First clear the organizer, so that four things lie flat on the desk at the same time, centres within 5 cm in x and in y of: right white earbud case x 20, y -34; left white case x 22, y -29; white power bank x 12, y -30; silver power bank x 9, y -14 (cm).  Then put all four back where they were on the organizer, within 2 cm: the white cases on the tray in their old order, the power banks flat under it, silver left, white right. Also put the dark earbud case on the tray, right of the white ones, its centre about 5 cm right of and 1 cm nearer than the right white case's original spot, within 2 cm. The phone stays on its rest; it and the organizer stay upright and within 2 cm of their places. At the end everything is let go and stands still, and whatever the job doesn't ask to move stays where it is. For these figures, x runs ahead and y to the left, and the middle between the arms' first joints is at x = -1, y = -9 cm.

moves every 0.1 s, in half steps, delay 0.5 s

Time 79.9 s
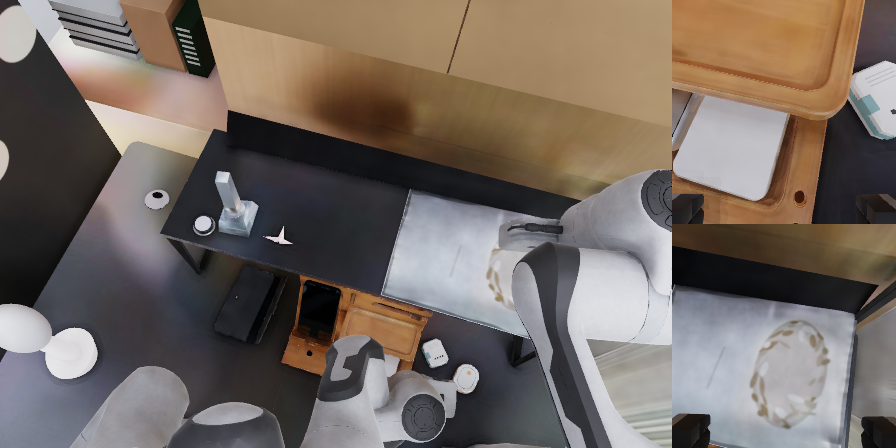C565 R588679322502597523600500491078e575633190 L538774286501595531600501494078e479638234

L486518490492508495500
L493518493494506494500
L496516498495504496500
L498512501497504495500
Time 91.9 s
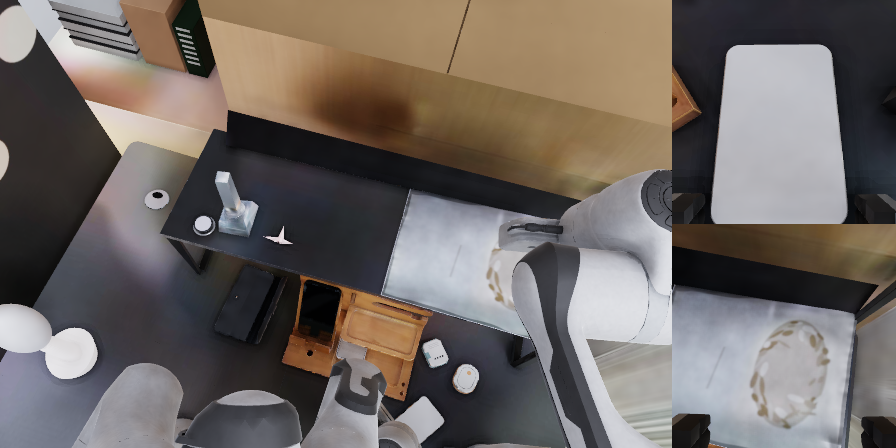C565 R588679322502597523600500491078e575633190 L539782260522596517560500420077e481639236

L412492548515454486500
L418504557518454487500
L421510566523454488500
L426514573527454490500
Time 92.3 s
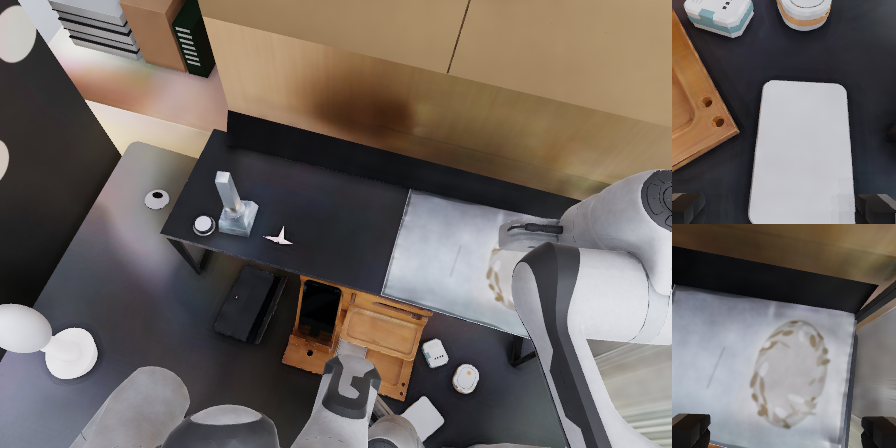C565 R588679322502597523600500491078e575633190 L538775265524594524568501427077e476636232

L428516577530454491500
L433516578529458493500
L441516575527464495500
L451514569524470497500
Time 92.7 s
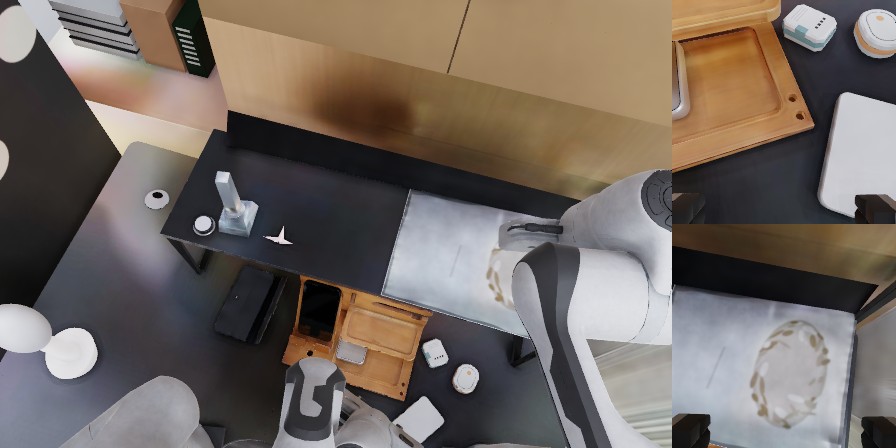C565 R588679322502597523600500491078e575633190 L526772271524591535584499445077e471636222

L466514562519480500500
L478514554514488500500
L486514549511492502500
L493514545508494502500
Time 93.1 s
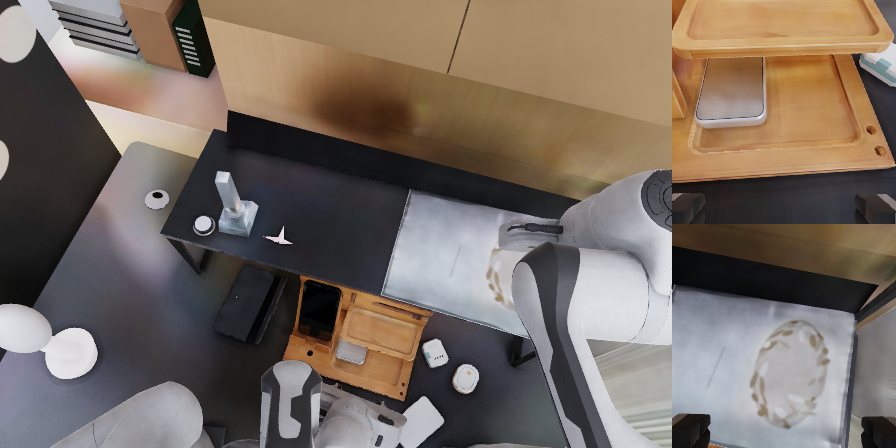C565 R588679322502597523600500491078e575633190 L516772281518585549594499467077e471642212

L495514536507496503500
L499516532505498504500
L502516529
L505518530
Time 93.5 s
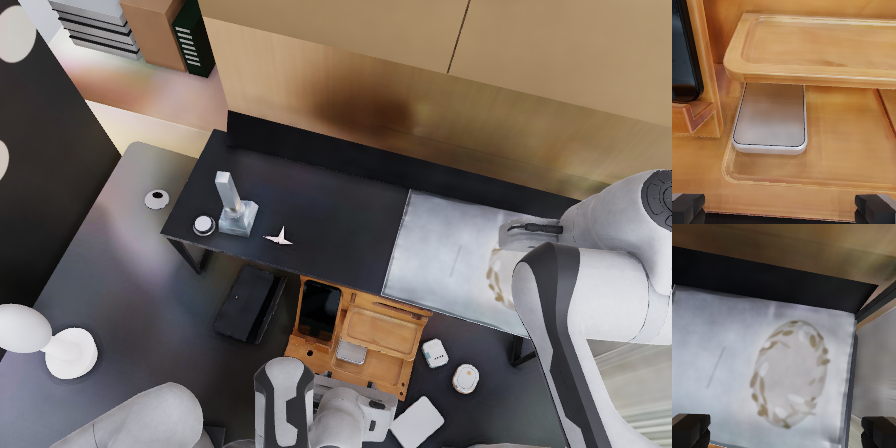C565 R588679322502597523600500491078e575633190 L512773288514581556597499477077e473648207

L504520533505502504500
L503520531503502505500
L501522523504504507500
L498524515503504508500
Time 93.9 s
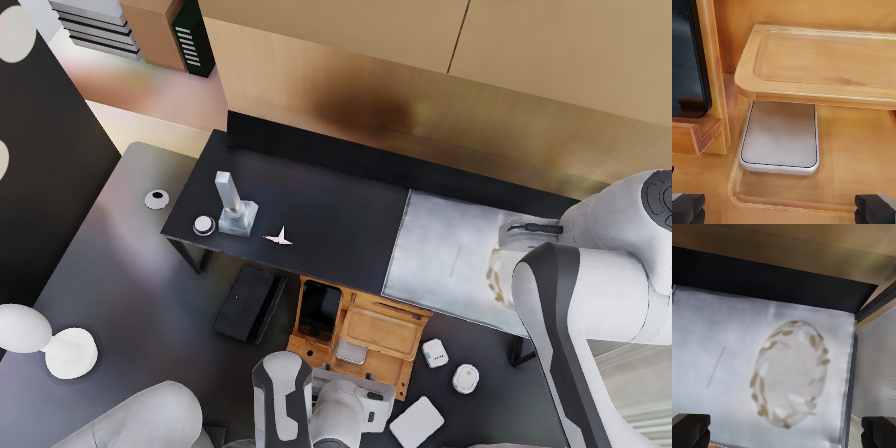C565 R588679322502597523600500491078e575633190 L512773292513580558598498480077e475649208

L498524511503506508500
L496524509503506508500
L496524509503504508500
L498520511503504508500
